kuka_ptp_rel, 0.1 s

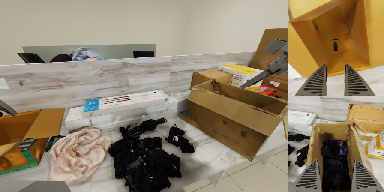R joints 65 -64 -155 -63 63 -39 65, 334 -516 359, 46 27 -85, 51 -86 0, 107. L joints -61 72 161 -51 112 -54 49, 224 719 243, 38 3 -92, -8 100 -1, 56. Base. Camera -241 24 586, 89 1 -46, 1 -100 0

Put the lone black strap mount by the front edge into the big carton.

END
